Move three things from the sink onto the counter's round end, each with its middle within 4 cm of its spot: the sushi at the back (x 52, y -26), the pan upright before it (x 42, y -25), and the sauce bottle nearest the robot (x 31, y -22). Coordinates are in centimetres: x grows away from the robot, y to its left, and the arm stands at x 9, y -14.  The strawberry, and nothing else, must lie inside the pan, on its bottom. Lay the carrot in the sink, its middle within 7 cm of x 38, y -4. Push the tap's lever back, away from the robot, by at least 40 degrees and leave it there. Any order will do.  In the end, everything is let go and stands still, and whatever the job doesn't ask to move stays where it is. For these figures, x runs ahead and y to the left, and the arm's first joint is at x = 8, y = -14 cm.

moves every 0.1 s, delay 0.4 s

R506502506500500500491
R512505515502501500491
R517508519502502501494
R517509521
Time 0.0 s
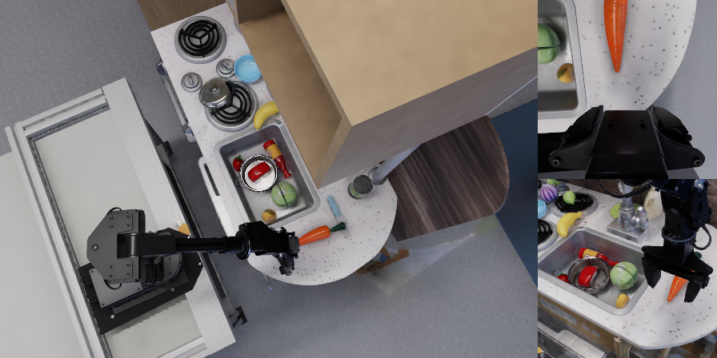C576 R501730265503600495462506592050

R514508519502501502500
R511507517
R505505512
R503504511
R504504511502502501500
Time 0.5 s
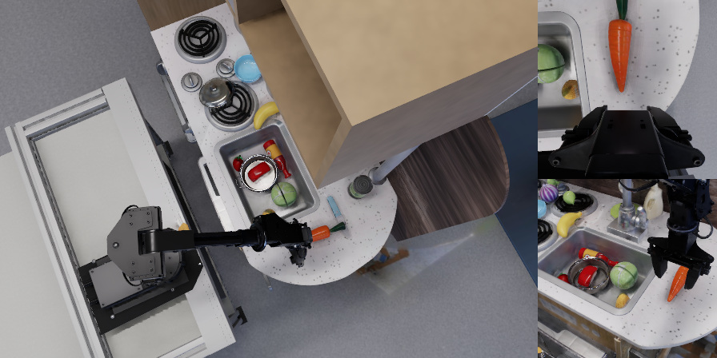C576 R508732270503600495463506593041

R504504511502502501500
R504504511502501502500
R503504510502501502500
R503504510
R502504510502502501500
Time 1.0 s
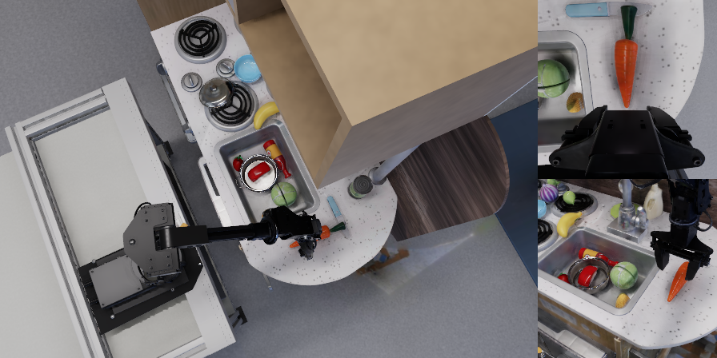C576 R512733274503600495463506593041

R501503509
R499502507
R499502505
R498502505
R498502505
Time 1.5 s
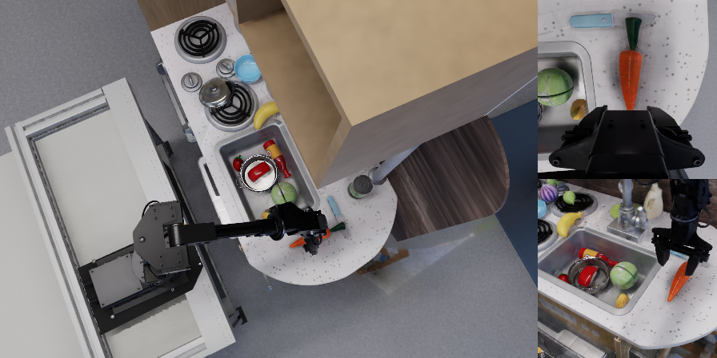C576 R515734276503600496463505593041

R499502505
R499502504
R499501502
hold
hold
hold
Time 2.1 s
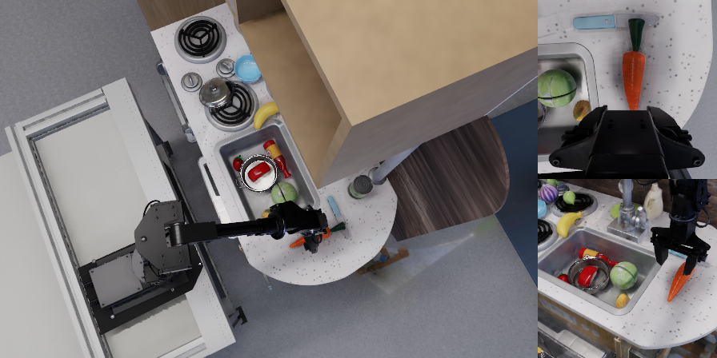C576 R515735277502600497464504593041

R512505498
R523510495
R521520494
R515526495
R508525495
R504523497
R501518497
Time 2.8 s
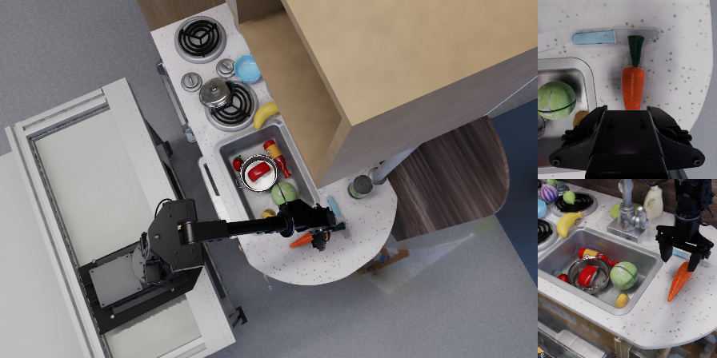C576 R520738278502600497465503593041

R499514497
R500507497500499501460
R500503497500499501460
R500501498500499500473
R499502497500499501474
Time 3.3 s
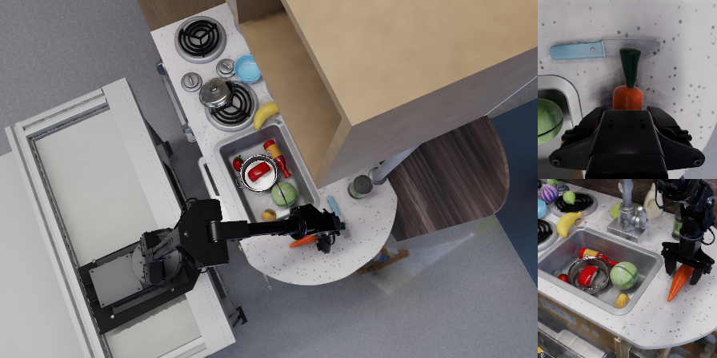C576 R523748278502600497465503594041

R499502497500499501474
R499501497500499500474
R499494497
R500486498
R501473499
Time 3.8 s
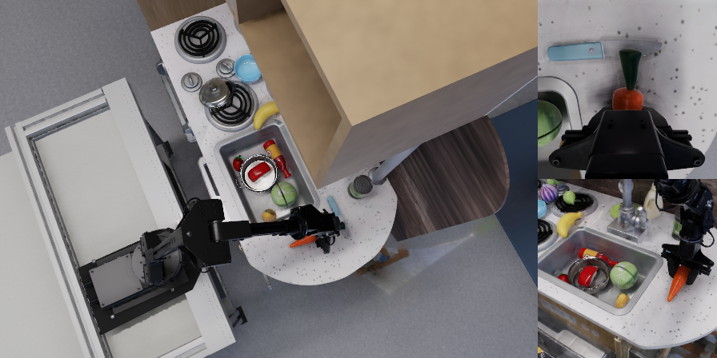C576 R523749278501600498465503594027

R501463499
R504472500501500497490
R504486501501500497490
R501495500
R501495500
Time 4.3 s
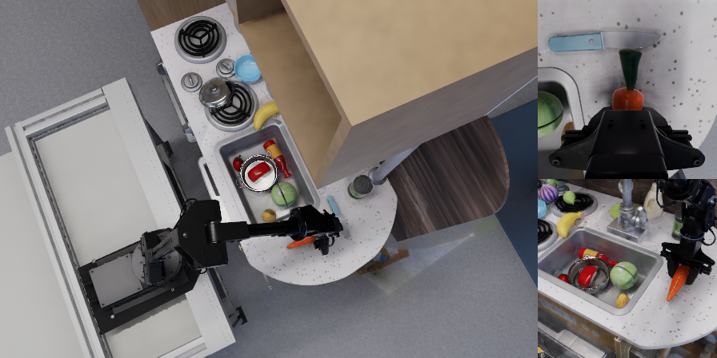C576 R521745277498600497465502594027

R502495500
R502495501
R501496501
R501496500
hold
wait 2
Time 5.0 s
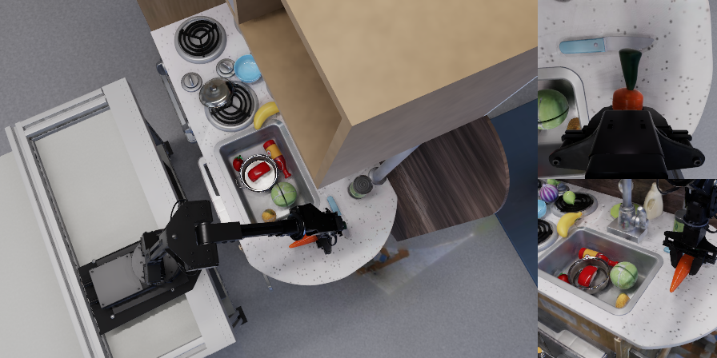C576 R522740277500600498465502594027

hold
R489501509500499500490
R478502517500497500490
R474505521500497500490
R477509521
R483508515500498500490
R490511508
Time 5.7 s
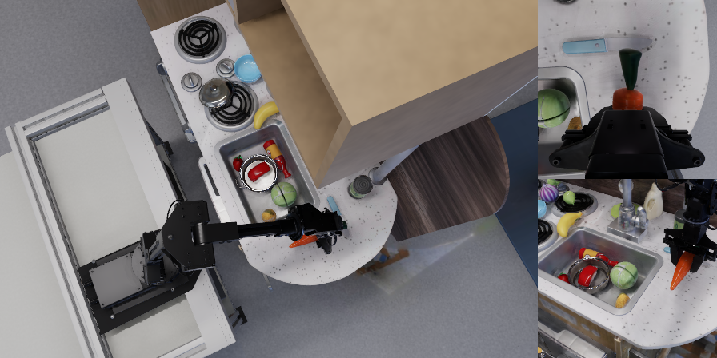C576 R521739277501600498464502593027

R496514504
R497515502
R496514502
R495514502
R496512502
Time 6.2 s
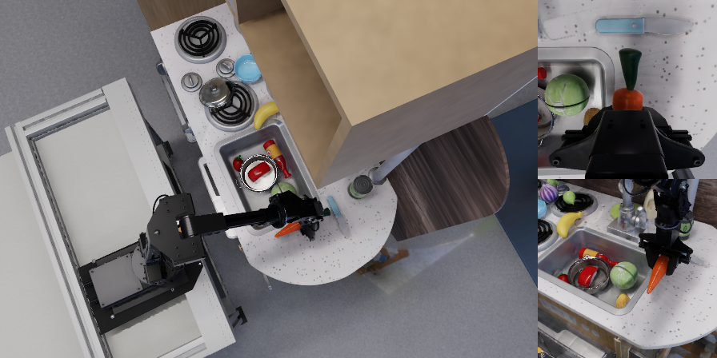C576 R514742284503600499460502591027

R496513502
R496514501
R496513501
R496510501499501502517
R496508501499501502517
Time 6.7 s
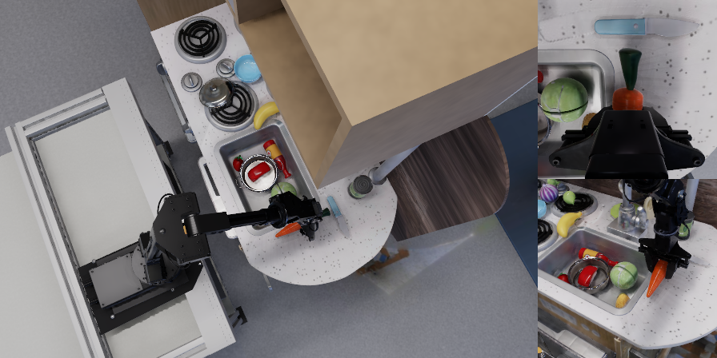C576 R514745284504600499460503591027

R496506502499501501513
R496506502
R497505501
R497505500
R497504500
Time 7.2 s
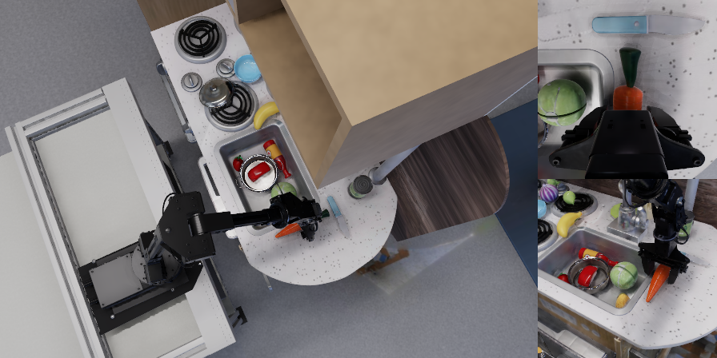C576 R514748284503600499460502592041

R498502501
R500501500
hold
hold
hold
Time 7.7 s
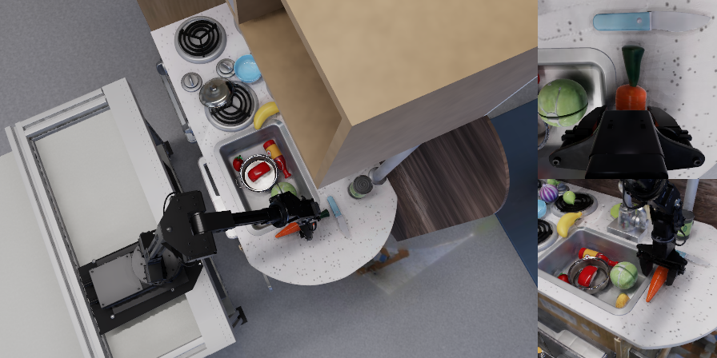C576 R513749285502600499461502592042

hold
R500490500
R500480501
R488482509501505500500
R480487515501508499500
R478492516501506499500
R483493512501504499500
R485497510501503500484
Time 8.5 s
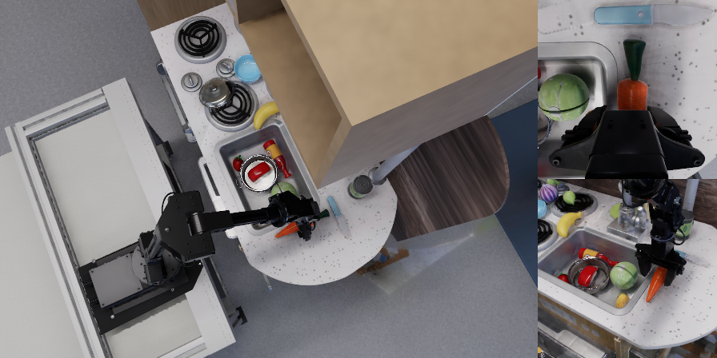C576 R512747285500600498463502593042

R488498509501504500484
R490498508501503500491
R493497508501502499500
R494497507502503499500
R495497506502502499500
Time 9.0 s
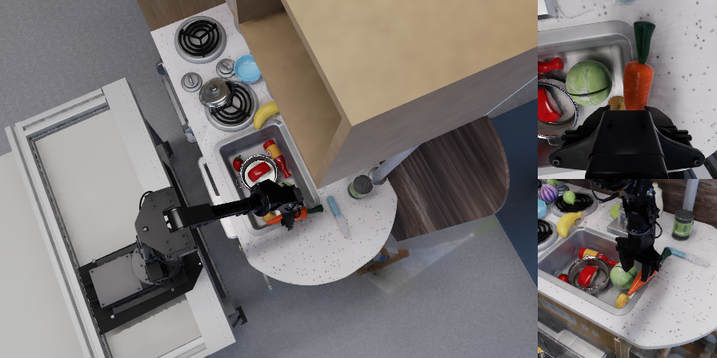C576 R503745291500600497473502596031

R495497505501502499500
R495496505501503499500
R496496504
R499496503
R501496502
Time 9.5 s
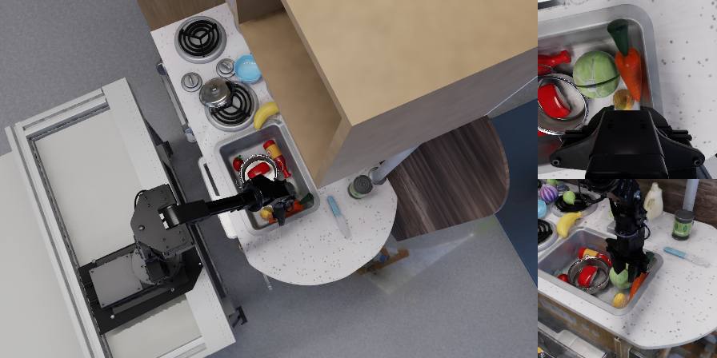C576 R499745293499600498477502597027

R501497501
R501497502
R501496502
R500497501
hold
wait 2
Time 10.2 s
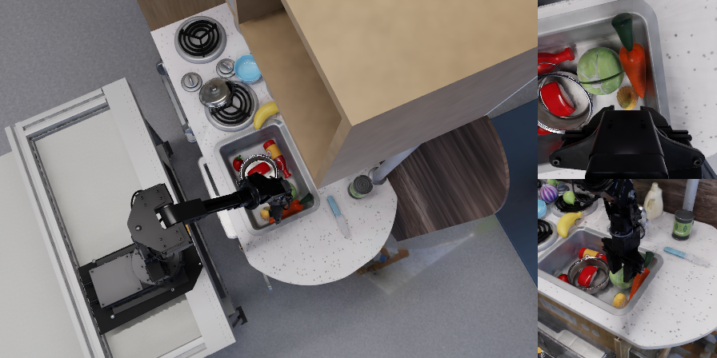C576 R498745295499600498479502598027

hold
R495503512
R489507523
R486512530
R486516531
R490513518
R496518508
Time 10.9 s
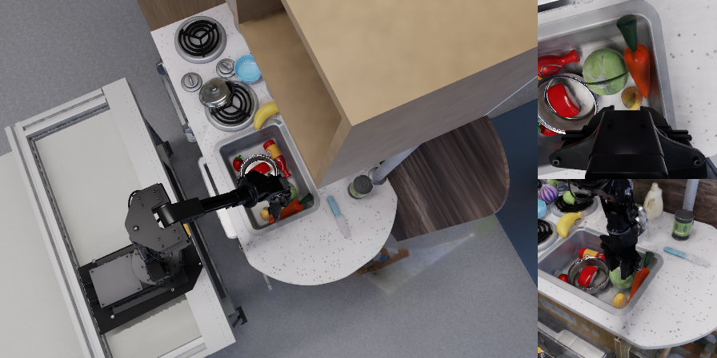C576 R497744298501600499481501598027

R500526504
R499529501
R498526500
R498521500
R499517499
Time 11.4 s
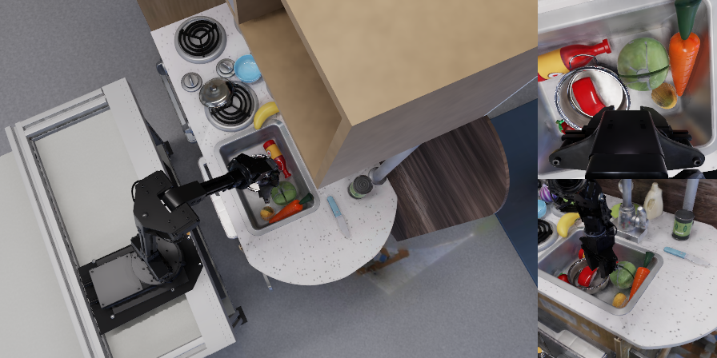C576 R492751307501600500479500598027

R499510499499500501474
R500505500499500501474
R500503500500500500488
R500503500500500500493
R500503500499500500493
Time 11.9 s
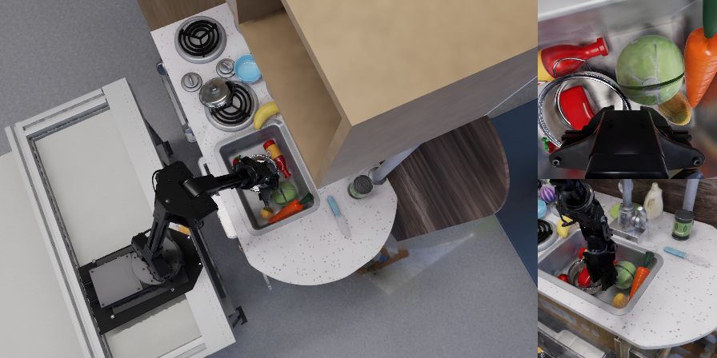C576 R491761307500600499479501598020

R500503500499500500493
R500495500
R500487500
R500472500
R502459501
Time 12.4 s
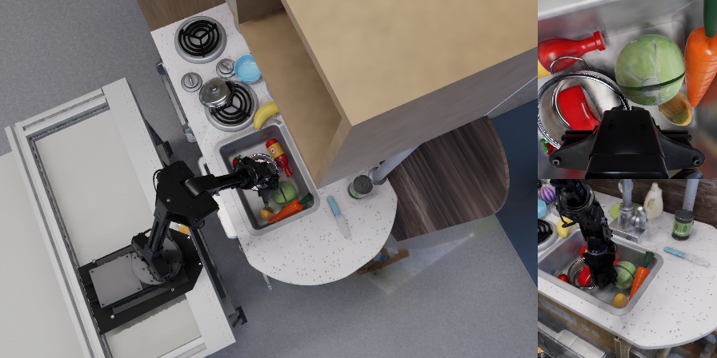C576 R491761307500600499480501598008

R503452502
R503451502
R503468502
R503487502
R501496500
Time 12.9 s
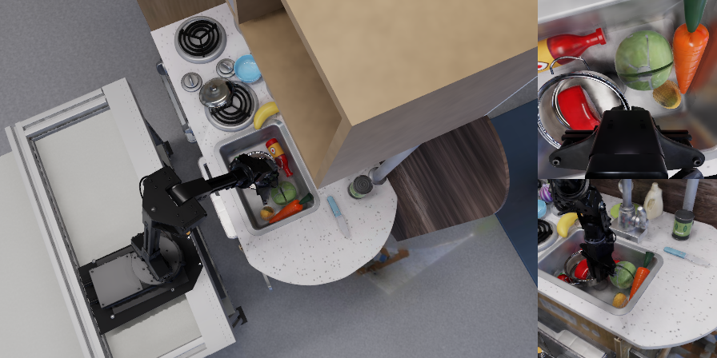C576 R490751307498600497481502598008

R501496499
R501496499
R501496500
R501497500
R501498500
hold
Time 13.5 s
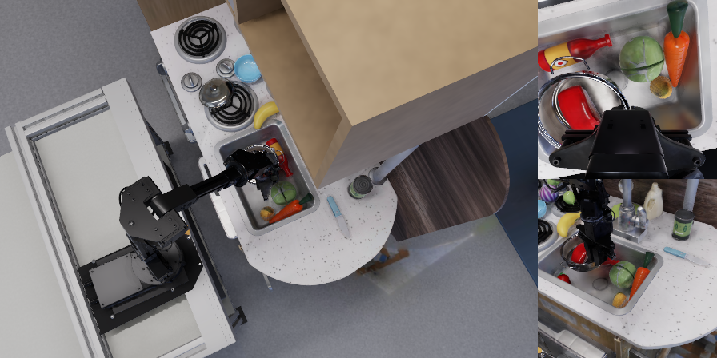C576 R491742307499600499480501598008

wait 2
R509500488500496501493
R519500477500493500493
R518500479500495500493
R520501477500496500493
R522502474500492500493
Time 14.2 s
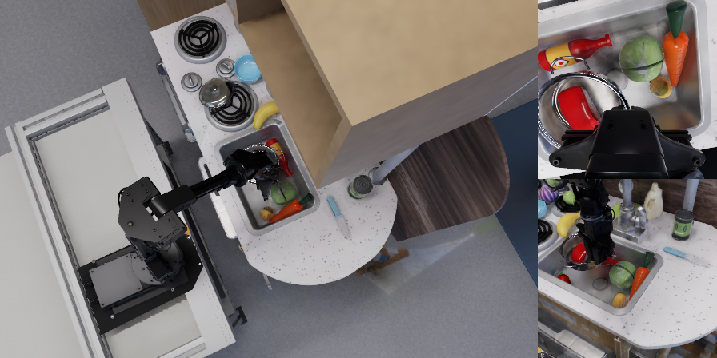C576 R491741307499600499479501598008

R525503469500493501493
R516503478500496501493
R515505478499496501493
R520504474499492501493
R523505470499493502493
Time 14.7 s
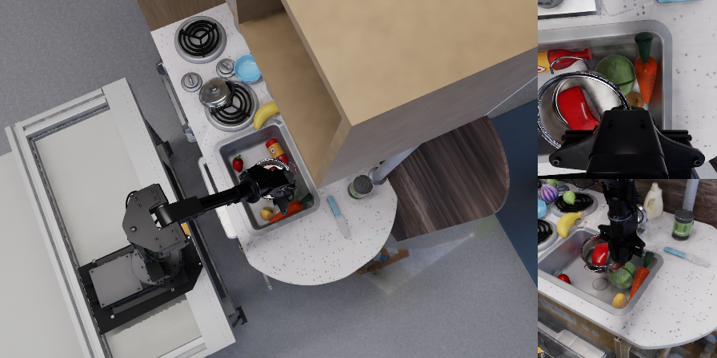C576 R501740297501600500466501594008

R516505478500497502493
R515505479500496501493
R520504473499492501493
R523505469499492502493
R514506478500496502493
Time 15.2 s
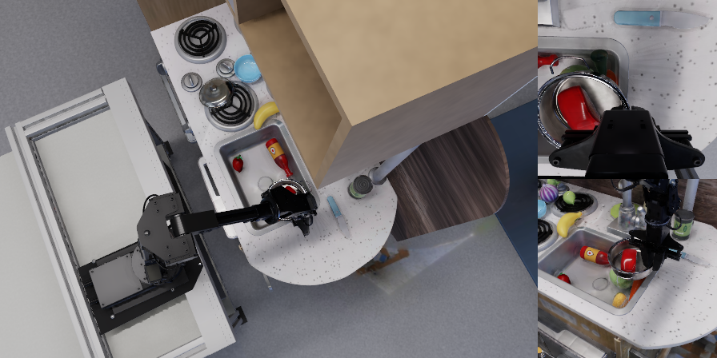C576 R511740285501600500457501590008

R514506478500496501493
R518505475500492501493
R519506473500493502493
R514506477499496502493
R511509483500497501493
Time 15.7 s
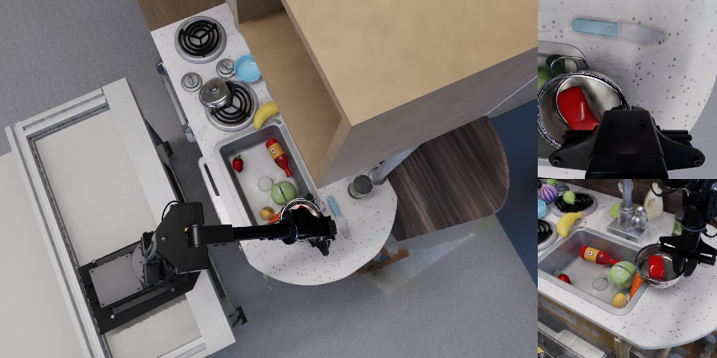C576 R520740275501600500447501585008

R508511486500496502493
R507512487500497502493
R505510489
R504509491500498501493
R502507494
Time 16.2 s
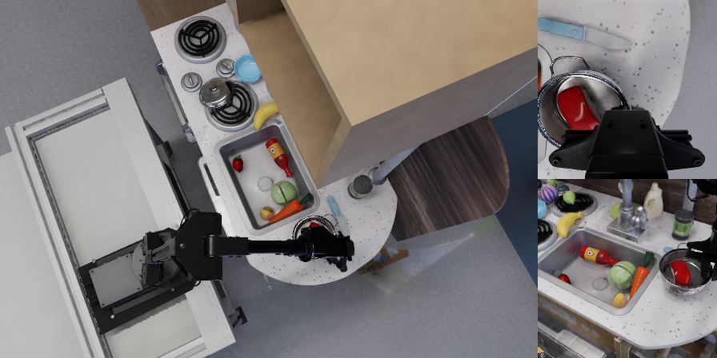C576 R528740266501600500439501579008

R500509496
R499511497
R498513497
R499513497
R499510498
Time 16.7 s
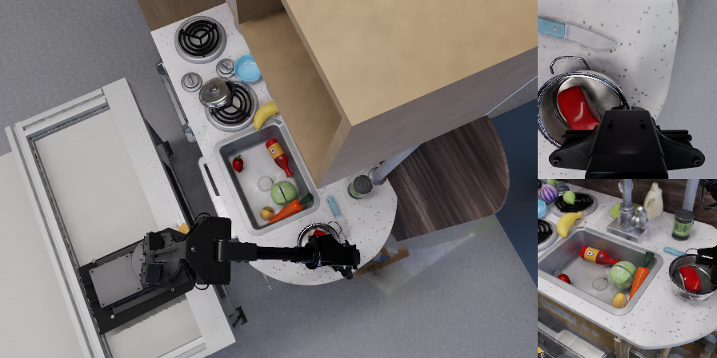C576 R531743262501600500438501578008

R498508498500499502516
R498508498500499502516
R498508498500499501512
R498507498
R498506498
